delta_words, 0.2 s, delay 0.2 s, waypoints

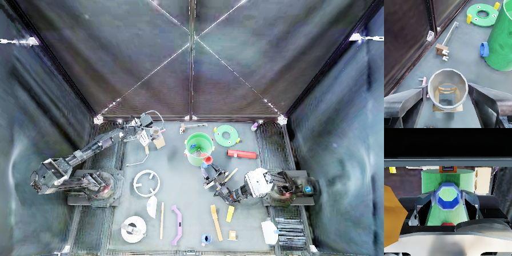R 93 1172 361, -53 7 84, -84 0 -54, 42. L -185 1032 501, 62 69 38, 52 0 -85, 50. Camera 1228, 1 89 45, 100 -1 0

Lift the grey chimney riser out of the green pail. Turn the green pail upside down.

R left 1 up 1 tipaway 0 close 42 L down 5 near 1 tipnear 1 cw 1 tipleft 1 close 43
